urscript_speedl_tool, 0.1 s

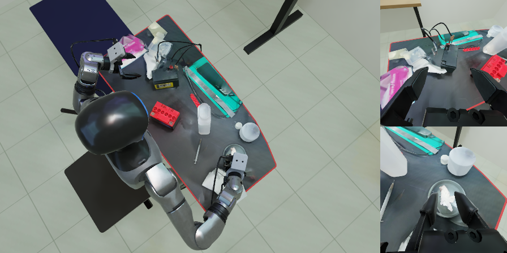R 177 851 87, 18 63 76, 98 -3 -20, 32. L -212 733 420, 79 57 23, 32 -5 -95, 82. Camera 905, 0 97 24, 100 0 0

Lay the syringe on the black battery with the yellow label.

speedl(in_tool([-0.004, 0.002, 0.002, 0.00, 0.00, 0.00]), a=5) # right
rq_move(155) # right
speedl(in_tool([0.000, 0.000, 0.000, 0.00, 0.00, 0.00]), a=5) # left
rq_move(0) # left
